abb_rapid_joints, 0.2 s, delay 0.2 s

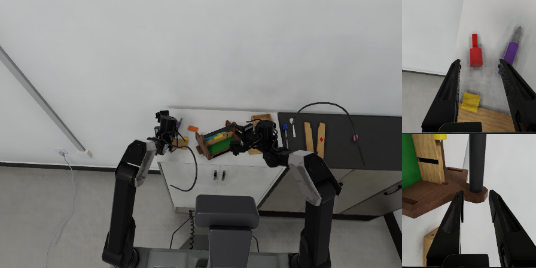R joints 23 119 -71 -25 11 -93, 484 -87 130, 73 54 -41, 38 18 91, 28. L joints -17 129 -78 -18 19 -13, 549 229 54, 82 10 -56, 12 -99 0, 40. Camera -84 50 927, 56 2 -83, 3 -100 0
T_ROB_R: MoveAbsJ [23.3,118.7,-70.6,-25.2,11.1,-92.7], vmax, fine, tool0;
T_ROB_R: g_MoveTo 28.3;
T_ROB_L: MoveAbsJ [-16.7,128.9,-78.1,-17.7,19.5,-13.2], vmax, fine, tool0;
T_ROB_L: g_MoveTo 40.2;

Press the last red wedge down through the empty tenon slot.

T_ROB_R: g_MoveTo 29.0;
T_ROB_L: MoveAbsJ [-16.0,132.5,-80.5,-18.8,18.9,-12.8], vmax, fine, tool0;
T_ROB_L: g_MoveTo 41.1;
